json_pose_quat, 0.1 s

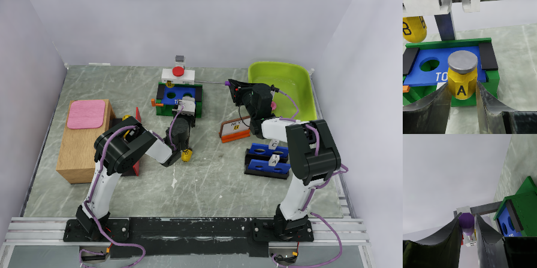R 500 -149 180, 96 20 -21, -22 1 -98, 16. L 446 24 104, 100 -10 2, -10 -99 -5, 30. Camera -178 0 946, 51 -3 -86, -1 -100 4
{"right": {"position": [0.500, -0.149, 0.180], "rotation": [0.497, -0.590, 0.509, -0.382], "gripper": 0.016}, "left": {"position": [0.446, 0.024, 0.104], "rotation": [0.017, 0.699, -0.051, 0.713], "gripper": 0.030}}

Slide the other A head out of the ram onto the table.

{"right": {"rotation": [0.496, -0.590, 0.509, -0.383], "gripper": 0.009}, "left": {"position": [0.417, 0.037, 0.138], "rotation": [0.015, 0.712, -0.023, 0.702], "gripper": 0.000}}
